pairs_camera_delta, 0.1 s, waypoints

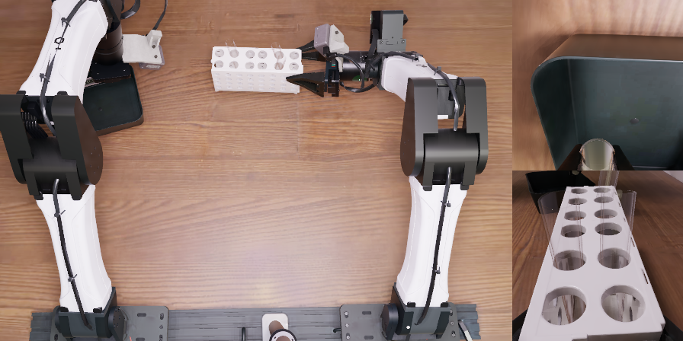R 72 -201 918, -98 -3 19, 8 -96 27, 52. L -284 -185 914, -24 27 93, 27 94 -20, 14. Camera 906, -1 -26 -97

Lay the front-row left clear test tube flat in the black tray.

R: position x=+0 y=+0 z=+0 rotation rx=-0.1 ry=-0.2 rz=+0.4 grip=-41 | L: position x=-3 y=+20 z=+8 rotation rx=-4.2 ry=-0.6 rz=+0.0 grip=-14
